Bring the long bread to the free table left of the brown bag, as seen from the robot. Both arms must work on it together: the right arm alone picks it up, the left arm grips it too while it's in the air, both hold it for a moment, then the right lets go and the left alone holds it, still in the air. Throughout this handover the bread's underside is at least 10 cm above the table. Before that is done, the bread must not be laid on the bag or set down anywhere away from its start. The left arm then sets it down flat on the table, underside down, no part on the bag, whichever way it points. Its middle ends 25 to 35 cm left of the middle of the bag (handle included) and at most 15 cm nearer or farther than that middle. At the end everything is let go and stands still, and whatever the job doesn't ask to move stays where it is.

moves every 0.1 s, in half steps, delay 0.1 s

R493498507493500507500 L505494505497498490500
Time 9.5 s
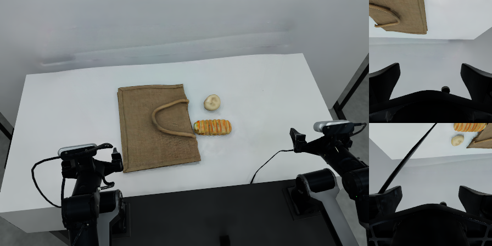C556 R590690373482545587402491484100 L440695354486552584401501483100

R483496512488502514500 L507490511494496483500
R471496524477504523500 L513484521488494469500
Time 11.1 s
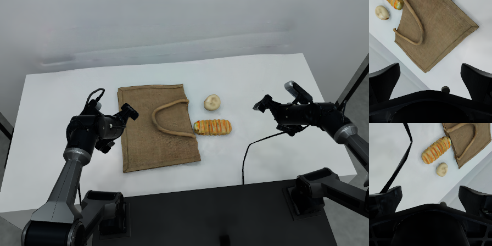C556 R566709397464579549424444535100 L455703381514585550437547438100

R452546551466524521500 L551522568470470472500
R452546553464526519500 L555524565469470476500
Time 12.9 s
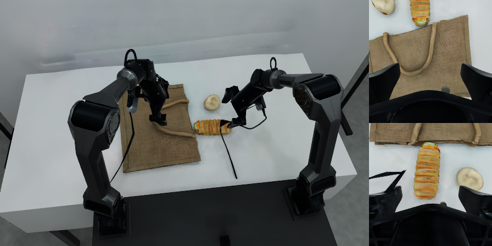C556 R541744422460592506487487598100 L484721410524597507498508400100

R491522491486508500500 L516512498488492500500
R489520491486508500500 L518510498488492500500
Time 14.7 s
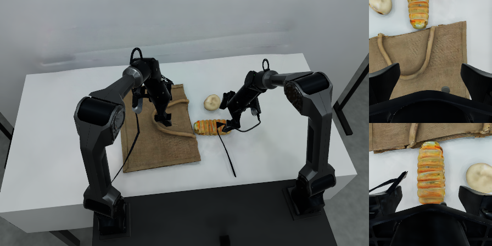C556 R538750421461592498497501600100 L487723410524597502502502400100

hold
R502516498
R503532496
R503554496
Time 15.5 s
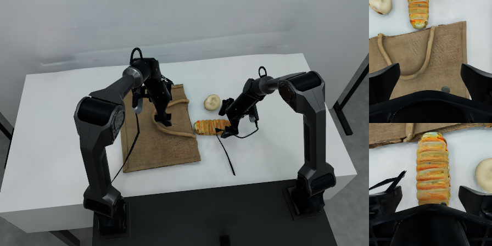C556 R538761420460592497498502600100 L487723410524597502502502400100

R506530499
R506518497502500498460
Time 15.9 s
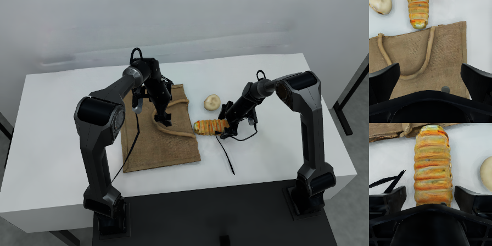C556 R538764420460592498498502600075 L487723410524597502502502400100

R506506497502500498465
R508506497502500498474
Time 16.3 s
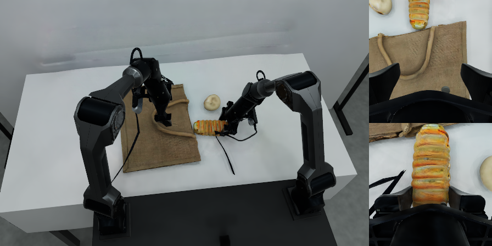C556 R538765421460592498499501600058 L487723410524597502502502400100

R506488497
R504470498
R502444498
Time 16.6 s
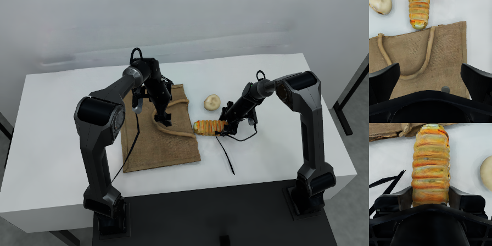C556 R538765420461592498498501600058 L487723410524597502502502400100

R498418500
R490404499
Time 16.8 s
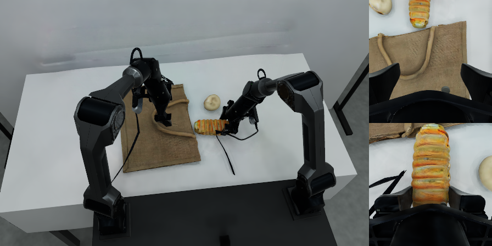C556 R538761420462592498498502600058 L487723410524597502502502400100

R482400500502500504490
R465406496503500506490
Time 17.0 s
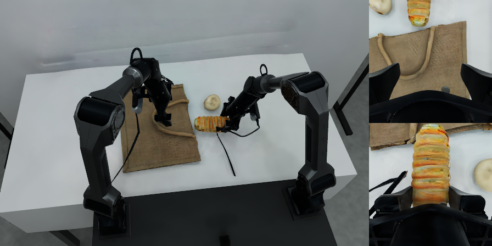C556 R538754419461592497498502600058 L487723410524597502502502400100

R453412494503500508490
R436430486503500508490
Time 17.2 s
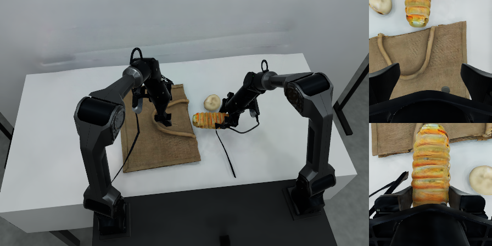C556 R535748419460592498498502600058 L487723410524597502502502400100

R425446482503500508490
R419464478503500508490
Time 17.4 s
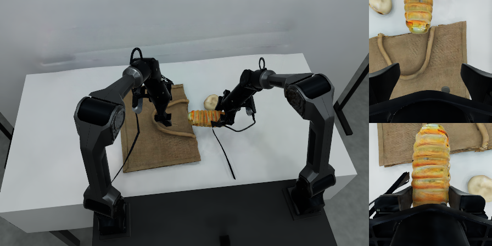C556 R530744417459591498498501600058 L487723410524597502502502400100

R417476479505500509490
R415472483506502511490
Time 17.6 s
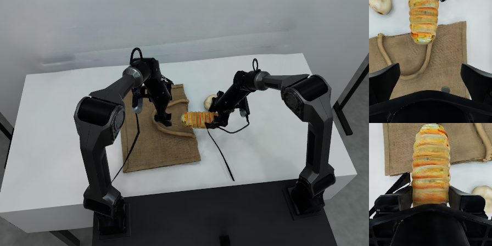C556 R524742414458591497496502600058 L487723410524597502502502400100

R411468485506504511490
R420450492505504509490
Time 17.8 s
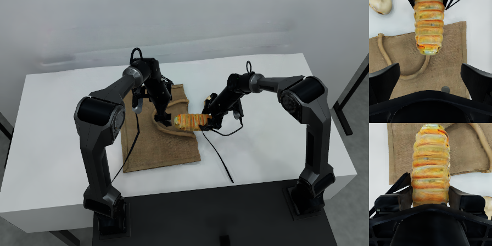C556 R518741412456590497495501600058 L487723410524597502502502400100

R433436495503504508490
R454426500503504506490
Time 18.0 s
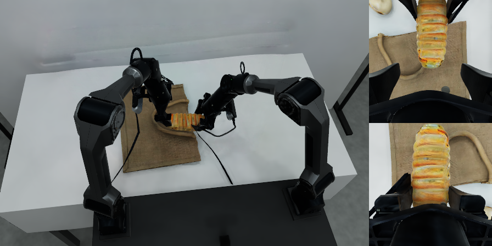C556 R511738410454589499496500600058 L487723410524597502502502400100

R470420502
R480424503
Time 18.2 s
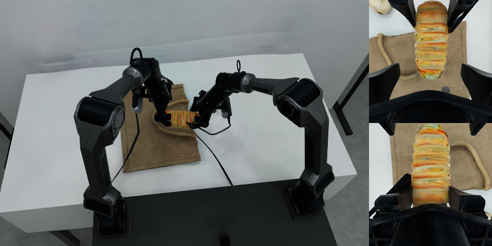C556 R507734410453588499498499600057 L487723410524597502502502400100

R484434504
R490454503
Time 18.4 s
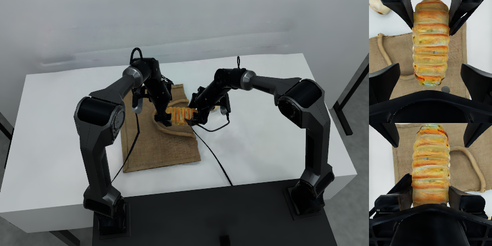C556 R506730410453588500498499600057 L487723410524597502502502400100

R494468503
R496474502
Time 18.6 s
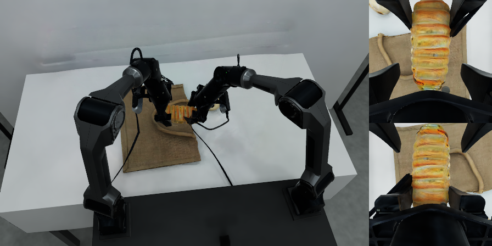C556 R505728410453588500498499600057 L487723410524597502502502400100

R497476504
R497474504
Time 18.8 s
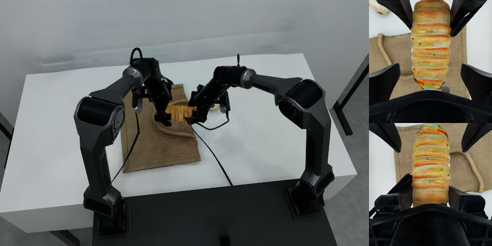C556 R506728410453588499498500600057 L487723410524597502502502400100

R496478502
R498488502
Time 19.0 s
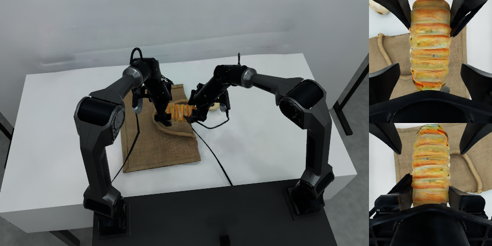C556 R505726411453588500498499600057 L487723410524597502502502400100

R500496500
hold
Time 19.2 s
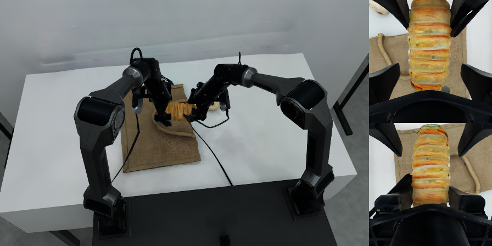C556 R505725411452588501498498600057 L487723410524597502502502400100

hold
L500500500500500500460
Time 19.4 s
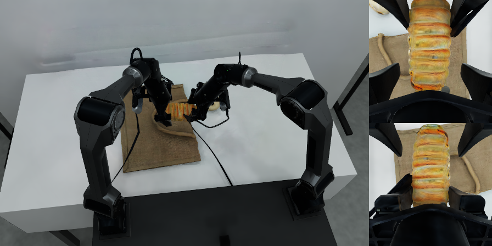C556 R505725411452588501498498600057 L487723410524597502502502400100

L500500500498500500460
L500500500500500500460
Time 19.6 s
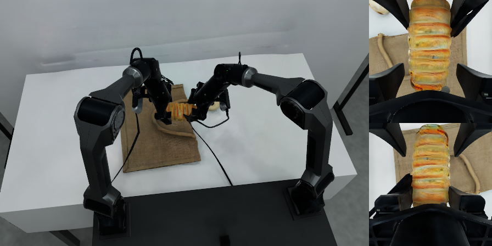C556 R505725411452588501498498600057 L487723410524597502502502400075

L500500500500500500464
L498502498500500500475
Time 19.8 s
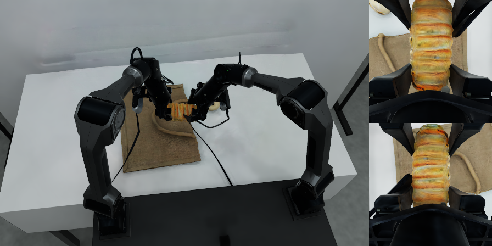C556 R505725410452588500498499600057 L487723410524597502503502400055

L498502498500500500477
L498500498500500500477
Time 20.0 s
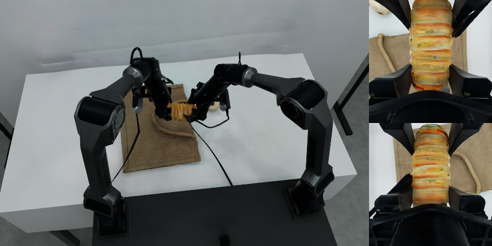C556 R505725410452588500498499600057 L487723410524597502503501400054

L498500498500500500477
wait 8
R500498500500500500540
R502496500500500500540
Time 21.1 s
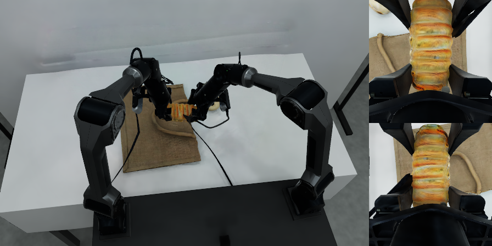C556 R505725410452588500498499600062 L487723410524597502503501400054

R502494500500498500534
R504494499500498498513
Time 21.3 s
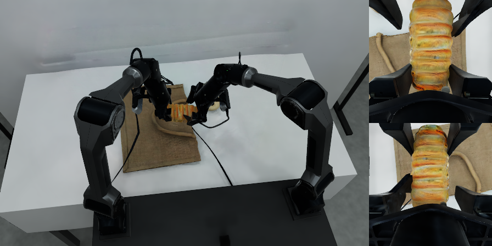C556 R505724410452588500498499600092 L487723410524597502503501400054

R512482500
R523472503
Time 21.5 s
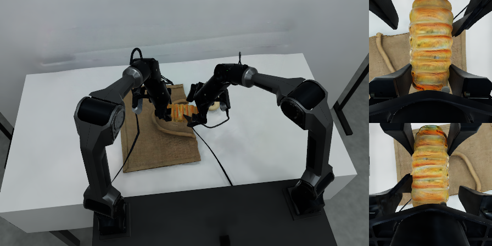C556 R505724410452588500498499600099 L487723410524597502503501400054

R541456503 L490498503
R557448503 L478498503
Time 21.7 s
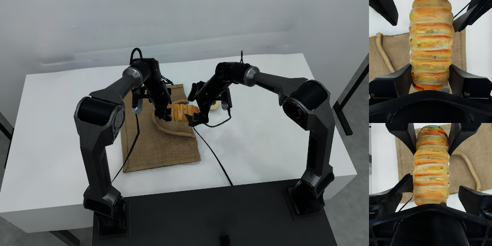C556 R507722410453588500497499600099 L487723410524597502503501400054

R566458495 L456500500
R569472489 L437500496
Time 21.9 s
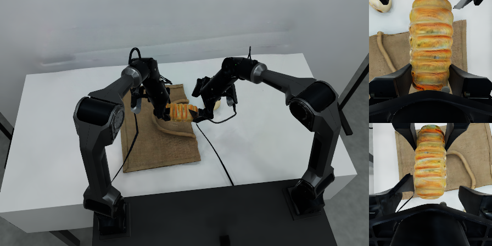C556 R511716410452588501498498600099 L485723410524597502503501400054

R553488489 L424504492500498500490
R535496491 L420504488
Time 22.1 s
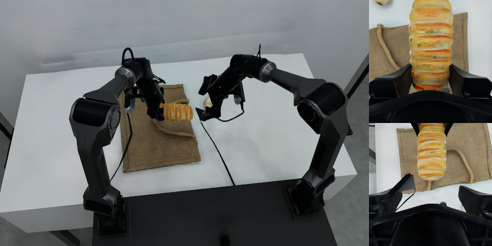C556 R517714410452588501498497600099 L479723410524597502503502400054

R522500495 L420504486498498498490
R518500496 L420506486499494496490
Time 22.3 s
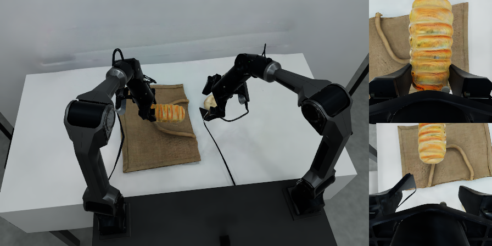C556 R519713409452588501498497600099 L472723409524597503505502400054

R516500496 L420506486499490496490
R515500494 L421508484499488496490
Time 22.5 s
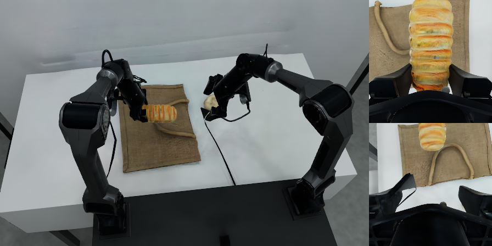C556 R520713409453588501498497600099 L465724408524597503507501400054

R515500494 L420508486499488496490
R515498494 L420508486501486496490
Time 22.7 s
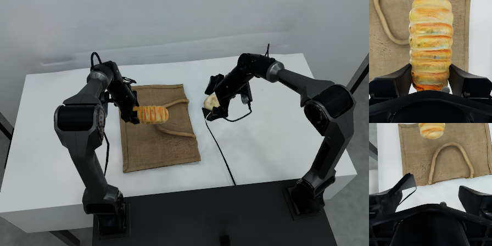C556 R521713409453588501497497600099 L457724407525597504511501401054

R513498494 L422508486501486496490
R513500494 L422508486501486496490
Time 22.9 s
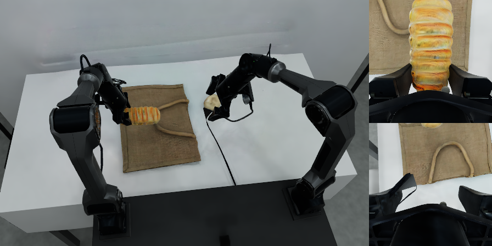C556 R522713409453588501497497600099 L450725406526596504516500401054

R513500494 L420508488501486496490
R513500494 L422508488501486496490
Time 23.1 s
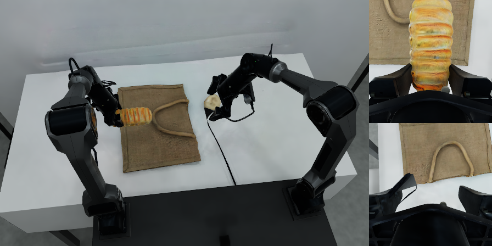C556 R523712409453588501497497600099 L443726404527596506520500402054

R513500494 L422510486501486496490
R513500494 L421512484499486494490
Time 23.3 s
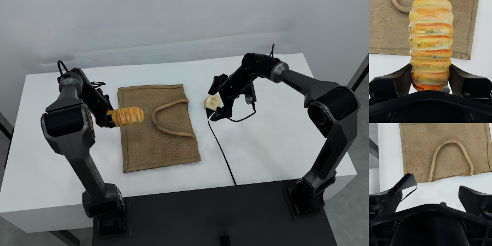C556 R524712409453588501497497600099 L436726404527596509525502403054

R511500494 L423514482497488494490
R507500495 L425518482497488494490
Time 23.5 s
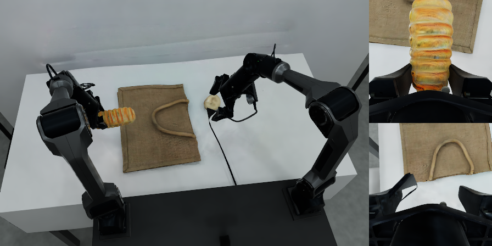C556 R525712408453588501497497600099 L429726402527596510530502405054

R503500496 L424518486499488494490
R501500496 L424520488499488494490
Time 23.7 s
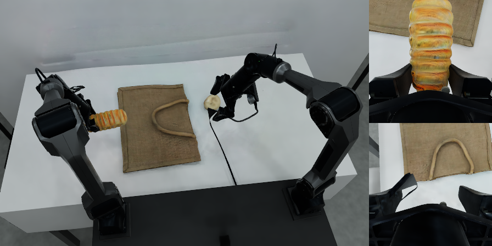C556 R526712408453588501497497600099 L422728400528595511534501406054

R501502496 L424524490499486494490
L424530488499486494490
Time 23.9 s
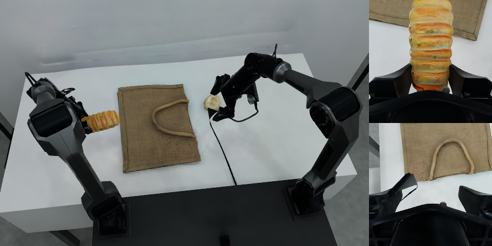C556 R526712408453588501497497600099 L415730399528595512538500407054

L426532489499486494490
L430540491499488494490
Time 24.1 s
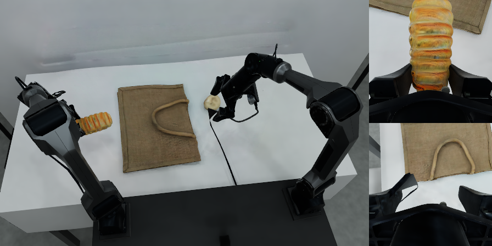C556 R526712408453588500497498600099 L408732398529595513542500409054

L432548493499486496490
L436552492501486496490
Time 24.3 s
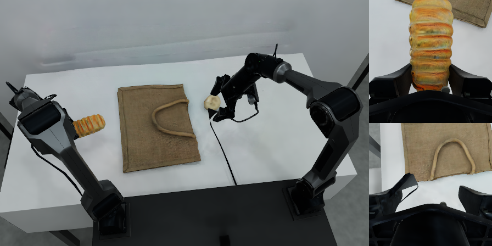C556 R526712408453588500497498600099 L402735396530594514546498411054

L445564497502488498490
L452572500502492498490
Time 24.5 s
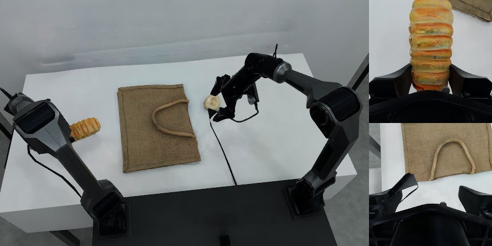C556 R526712408453588500497498600099 L398740395531594514549497413054

L456576502502492500490
L466576502
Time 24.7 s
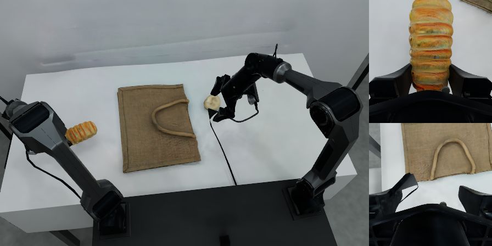C556 R526712408453588500497498600099 L394746394531594515552496415054

L476574505
L485566506
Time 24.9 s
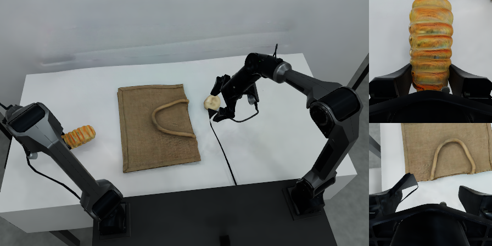C556 R526712408453588500497498600099 L391752394531594515553496415054

L493560507
L497548504
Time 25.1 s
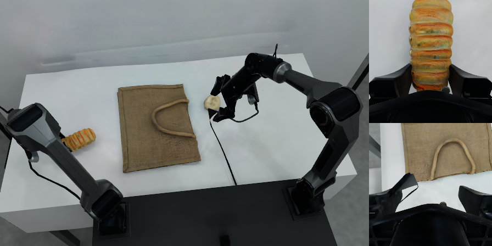C556 R526712408453588500497498600099 L390758394531594516553497415054

L499538504
L500530502
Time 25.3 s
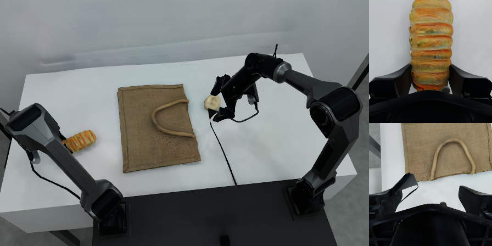C556 R526712408453588500497498600099 L390761395530594516553498415054

L502526500
L504522499
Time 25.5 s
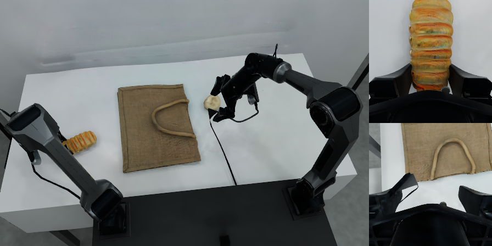C556 R526712408453588500497498600099 L390763395530594516553498415054

L504518499
L504512499500500498540
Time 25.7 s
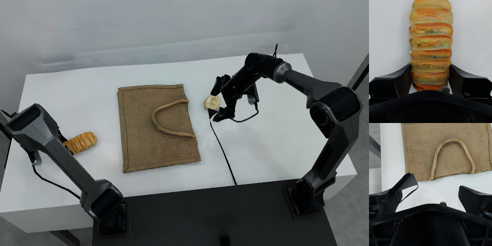C556 R526712408453588500497498600099 L390764395530594517553498415054

L504506499500500498540
L504500499500500498536
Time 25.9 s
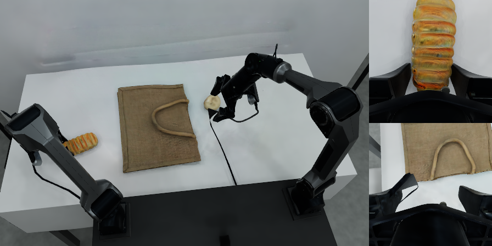C556 R526712408453588500497498600099 L390764395530594517553498415073

L504494499500500498516
L502478498
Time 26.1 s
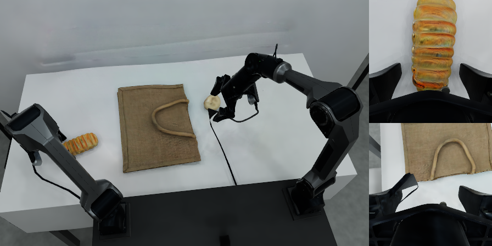C556 R526712408453588500497498600099 L390764395530594517553498415097

L499460496
L497440494
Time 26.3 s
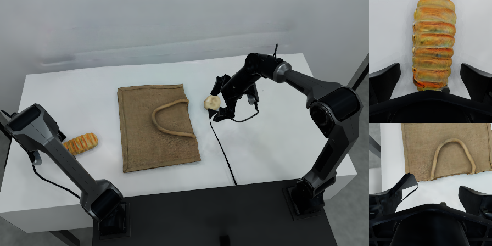C556 R526712408453588500497498600099 L390763395530594517553499415098

L493434491
L491438493
